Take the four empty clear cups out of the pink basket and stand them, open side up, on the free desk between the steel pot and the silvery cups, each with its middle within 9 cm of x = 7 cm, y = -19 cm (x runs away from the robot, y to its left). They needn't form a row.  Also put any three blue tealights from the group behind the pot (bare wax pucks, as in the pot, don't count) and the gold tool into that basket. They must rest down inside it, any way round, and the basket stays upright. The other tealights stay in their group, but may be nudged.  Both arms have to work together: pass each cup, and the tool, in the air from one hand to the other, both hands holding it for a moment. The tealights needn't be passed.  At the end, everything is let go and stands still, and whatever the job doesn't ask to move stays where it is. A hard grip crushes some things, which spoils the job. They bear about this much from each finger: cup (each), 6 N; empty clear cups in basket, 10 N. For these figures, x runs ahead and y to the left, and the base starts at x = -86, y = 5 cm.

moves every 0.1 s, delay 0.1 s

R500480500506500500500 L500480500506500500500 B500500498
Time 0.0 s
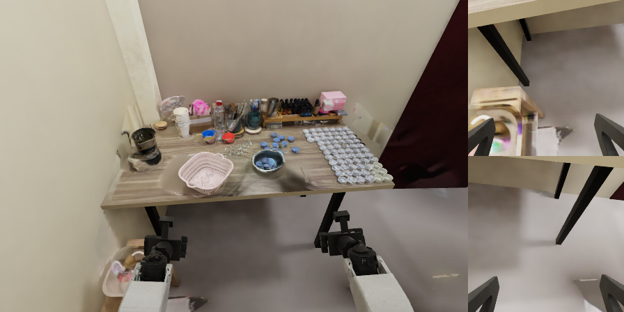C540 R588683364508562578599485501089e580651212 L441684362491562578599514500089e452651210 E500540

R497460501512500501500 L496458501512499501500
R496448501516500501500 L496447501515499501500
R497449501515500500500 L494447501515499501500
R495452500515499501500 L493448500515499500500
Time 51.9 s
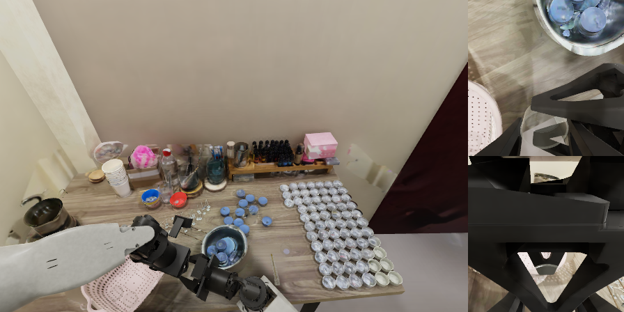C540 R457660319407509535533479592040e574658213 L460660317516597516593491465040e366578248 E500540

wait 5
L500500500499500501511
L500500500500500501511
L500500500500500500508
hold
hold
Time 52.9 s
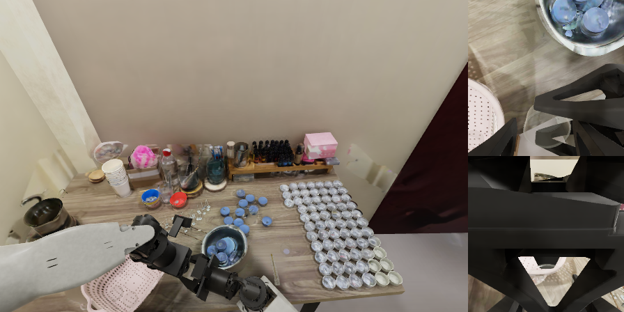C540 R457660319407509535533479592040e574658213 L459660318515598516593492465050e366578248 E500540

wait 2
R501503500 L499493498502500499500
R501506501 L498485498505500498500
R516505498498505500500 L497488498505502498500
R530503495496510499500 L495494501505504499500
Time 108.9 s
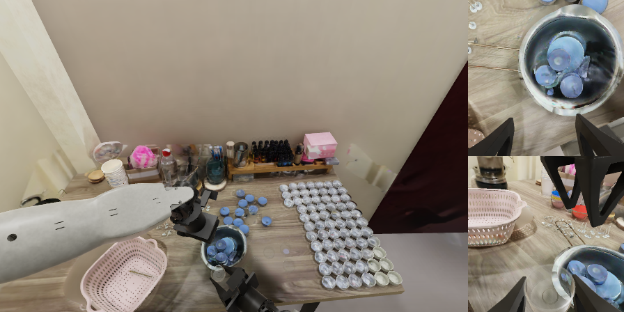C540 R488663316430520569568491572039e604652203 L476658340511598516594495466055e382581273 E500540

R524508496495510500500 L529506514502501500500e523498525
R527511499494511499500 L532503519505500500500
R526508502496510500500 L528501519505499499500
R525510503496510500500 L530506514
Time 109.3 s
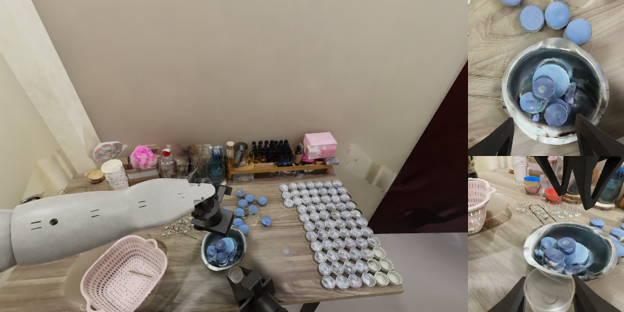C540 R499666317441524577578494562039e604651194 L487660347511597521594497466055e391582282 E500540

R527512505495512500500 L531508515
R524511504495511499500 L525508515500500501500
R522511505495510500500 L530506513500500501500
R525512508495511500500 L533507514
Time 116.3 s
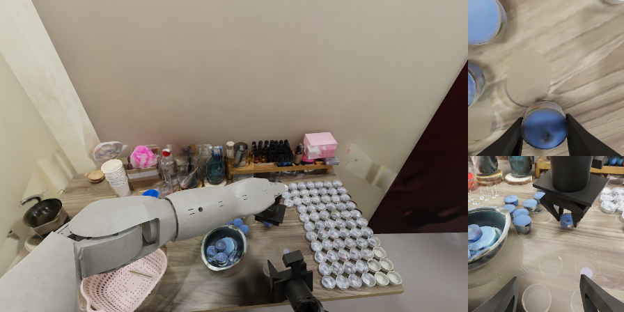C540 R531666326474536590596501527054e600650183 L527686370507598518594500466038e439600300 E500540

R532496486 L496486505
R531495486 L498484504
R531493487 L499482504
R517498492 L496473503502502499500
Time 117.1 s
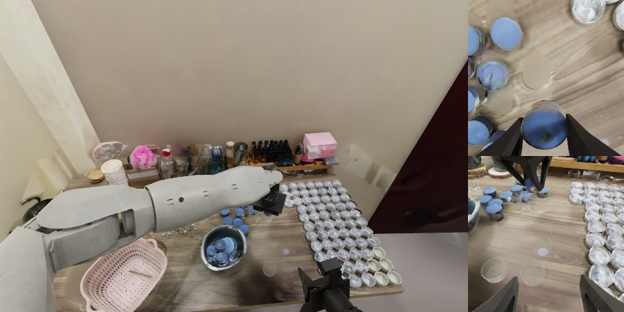C540 R548665320475538589596499528054e612644176 L524667370511596526592500460038e428592300 E500540

R497500500 L470477489505505498500
R498500500 L465487488504504498500
L463494485504504498500e457488483
L463497483504504498500e458490480
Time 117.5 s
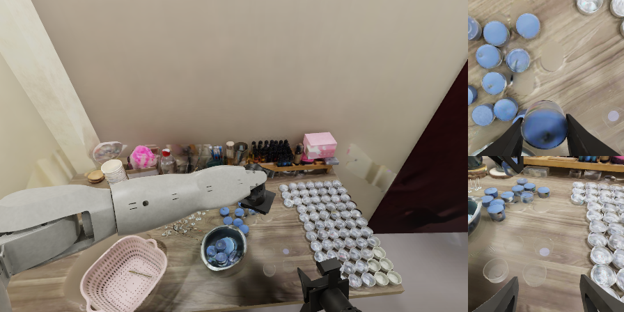C540 R547665320475538589596499528054e612644176 L513661365516594531588500453038e413588295 E500540

L462497483502504499500
L463497484501503500500
L463499484500503500500
L464499483502504499500
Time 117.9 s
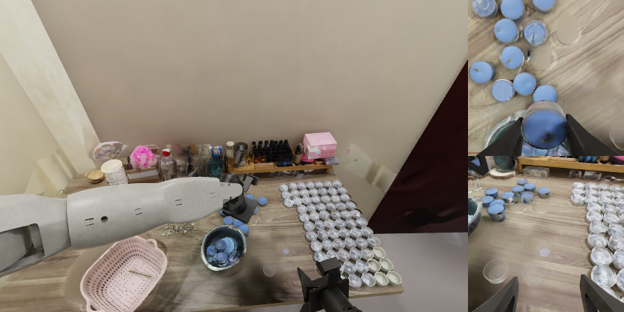C540 R547665320475538589596499528054e612644176 L500661358520593532586500448038e398585287 E500540

L463500483503503498500
L462500482504503498500e464503465
L462500482502503499500e467503465
L462505478499503500500
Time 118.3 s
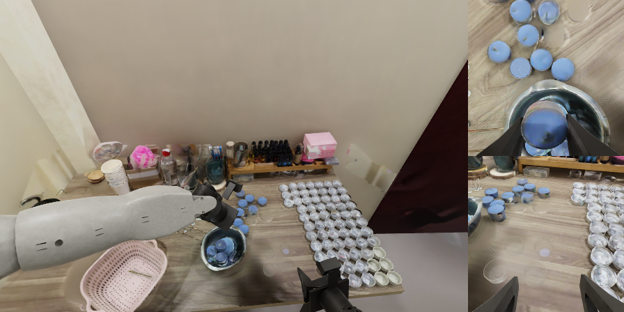C540 R547665320474538589596499528054e612644176 L488659352524590536582501443038e386583276 E500540

L463506477498503501500
L464500482500503500500
L464499482500504500500
L462498483500503500500e476494466
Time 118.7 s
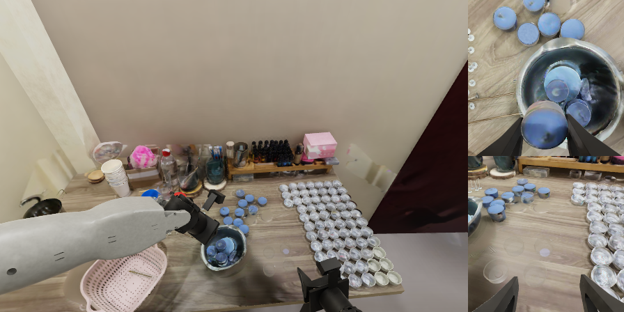C540 R547665320474538589596499528054e612644176 L475661343527591533578500438038e376581264 E500540

L462499482500503501500e477496465
L463501480499503500500
L464504477498503501500
L463502480499503501500
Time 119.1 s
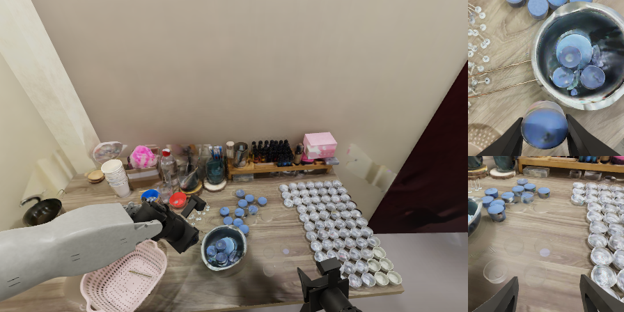C540 R547665320474538589596499528054e612644176 L462660336528591531575500434038e368578252 E500540

L464499482500503500500
L463499483500503500500e484492464
L463498484499503502500e486493466
L463502480497503503500
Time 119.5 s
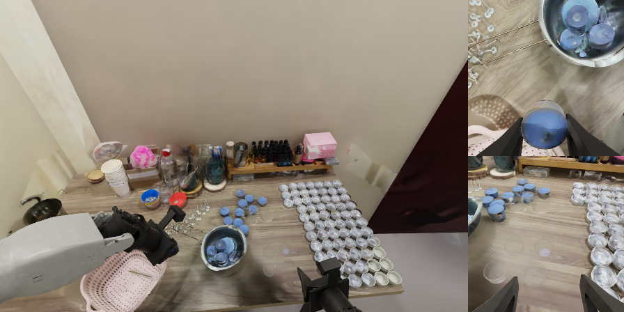C540 R547665320474538589596499528054e612644176 L449658331529591531571501429038e362574240 E500540

L464506474495503504500
L464505478496503504500
L465504482497503504500
L466504484497503504500
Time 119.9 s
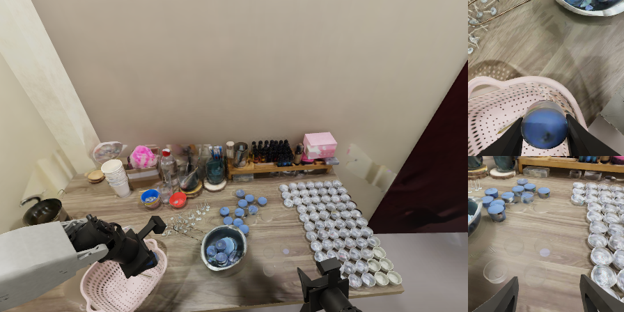C540 R547665320474538589596499528054e612644176 L436661321526594523566500425038e359570231 E500540

L474516488497502504500
L483528493497501504500
L489534495497500504500
L497533495496500503500e505518508
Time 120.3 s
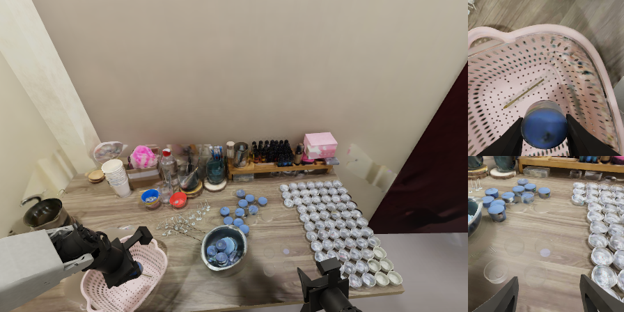C540 R547665320474538589596499528054e612644176 L427670317521596518565500424038e358570228 E500540

L499528498497500503500e506518508
L500527498496500503500e506518509
L500529494495500503500
L501524492496500503500
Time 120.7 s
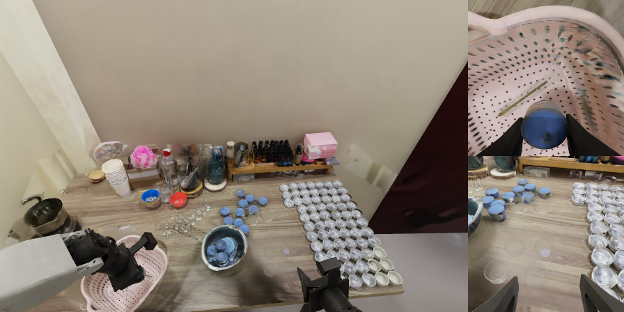C540 R547665320474538589596499528054e612644176 L427679318518597515565500424038e360575231 E500540

L500514497
L500509500
L497507502499500502500
L498508501
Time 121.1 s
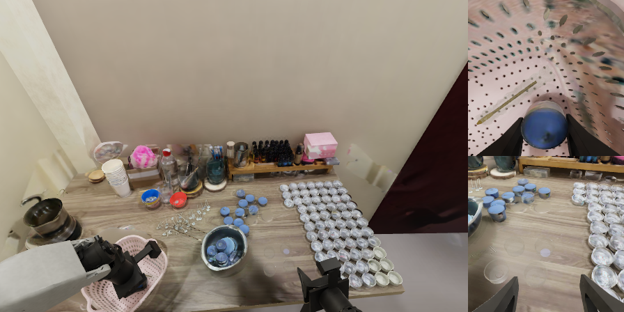C540 R547665320474538589596499528054e612644176 L427683317516598513565500424038e361578234 E500540

L500508501498500502500
L501509499498500502500
L500506498
L500503498
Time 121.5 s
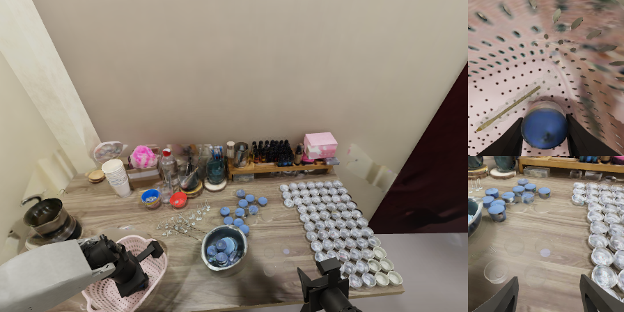C540 R547665320474538589596499528054e612644176 L428685317514598511564500424038e362579235 E500540

L498502499
L498501499
L498501499
L499501499
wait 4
L500500500500500500509
L500500500500500500509
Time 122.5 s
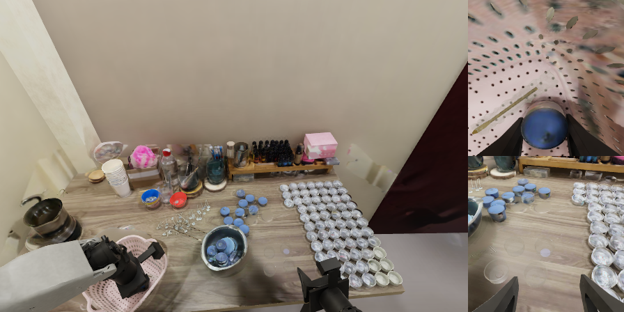C540 R547665320474538589596499528054e612644176 L428686317514598511564500424040e362580236 E500540

L499500500500500500506
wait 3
L500493503501500498500
L498487505503500497500
L496483506504500496500
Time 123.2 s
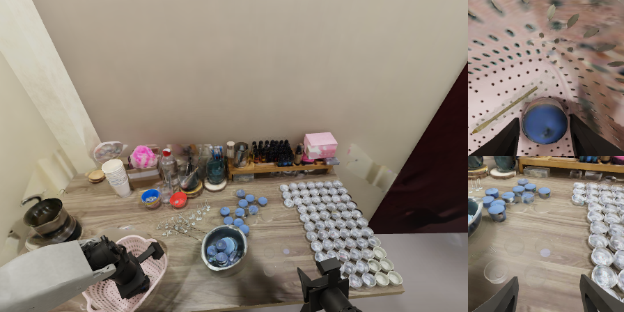C540 R547665320474538589596499528054e612644176 L427685317515598512565499424045e361579235 E500540

L495481507504500496500
L496478509504500496500
L496476509503500496500
L502464511504493496500
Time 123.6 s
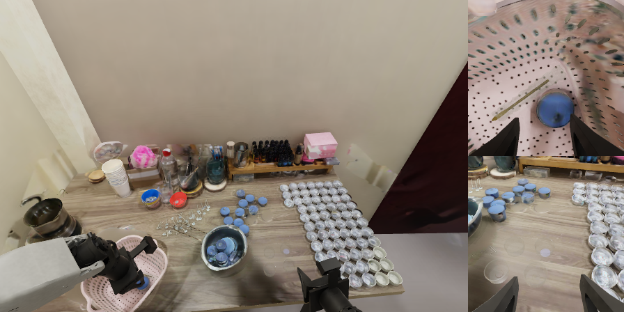C540 R547665320474538589596499528054e612644176 L425678319520597516565499424045e360575231 E500540

L508452514506486495500
L518462518505487495500
L523480522504489496500
L525493523504490497500
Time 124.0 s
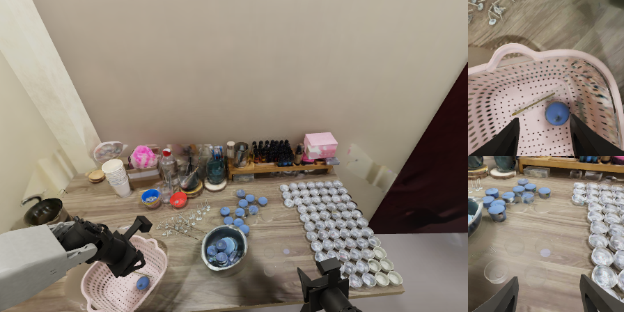C540 R547665320474538589596499528054e612644176 L429663327521594528578501438045e359573231 E500540

L532498522502492497500
L531501523500493499500
L532501526500493499500
L532501527500492499500
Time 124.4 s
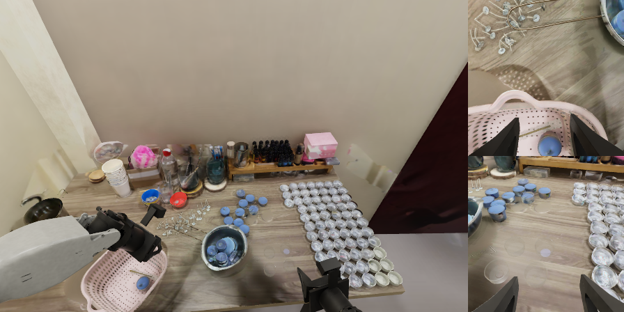C540 R547665320474538589596499528054e612644176 L440663337519593532586500448045e363579240 E500540

L531503525500492499500
L531503525500493499500
L532502525498493500500e522510538
L532501526496492501500e525506542
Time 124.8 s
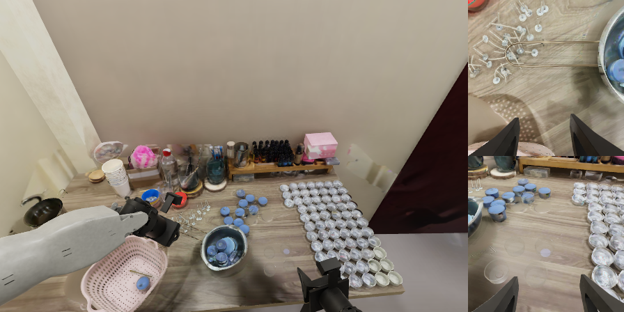C540 R547665320474538589596499528054e612644176 L450666345515594532591500459045e371586253 E500540

L532496531496491502500e528505544
L534491537498492501500
L534494533498493500500
L532499528497492500500
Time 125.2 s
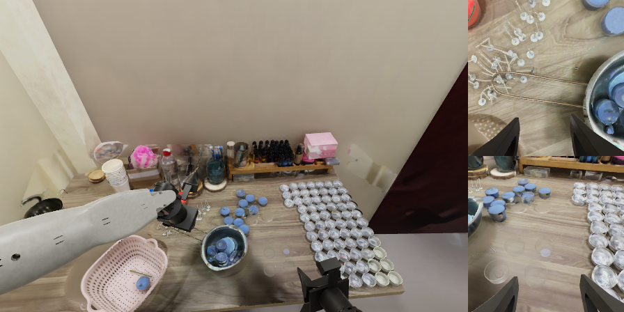C540 R547665320474538589596499528054e612644176 L461665357508596528596500471045e381588267 E500540

L531501526496492501500e532492540
L532500527496492500500e534486542
L531495533496491501500e537486542
L532491540500491501500
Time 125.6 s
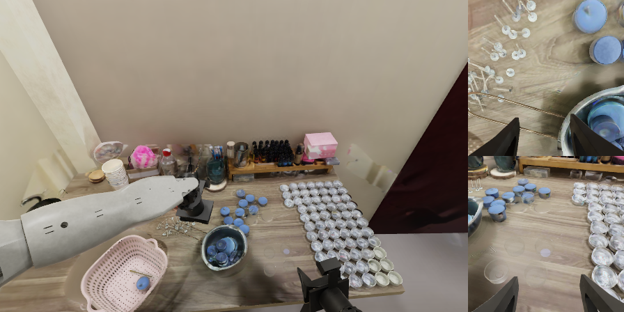C540 R547665320474538589596499528054e612644176 L469670365503598520599501484045e393589280 E500540

L535497534502494499500
L530507523500495499500
L518510511499497500500
L514510509499499501500
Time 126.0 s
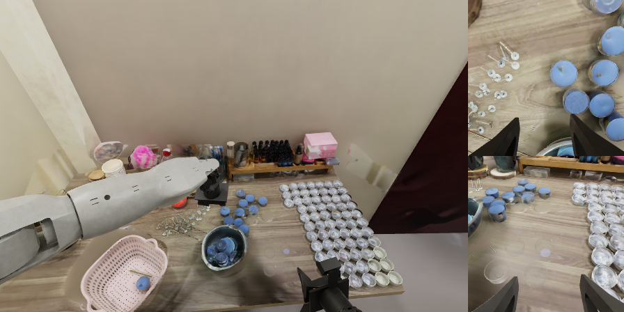C540 R547665320475538589596499528054e612644176 L481669376502598522600500491045e405589290 E500540

L510510510498499500500e517500511
L510510510e518500511
L512507507498501500500
L511501508
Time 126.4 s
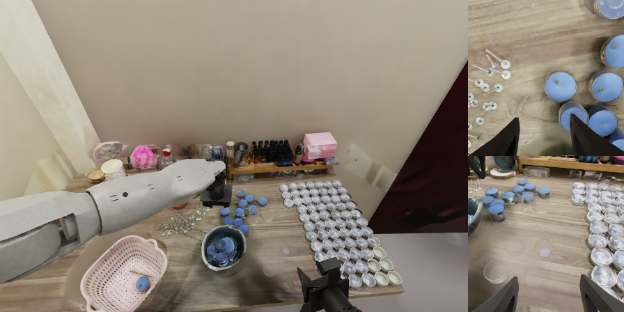C540 R547665320474538589596499528054e612644176 L483674379500598519600502492045e411590293 E500540

L510501508499500499500
L508502506
L507502506
L508502505499500499500
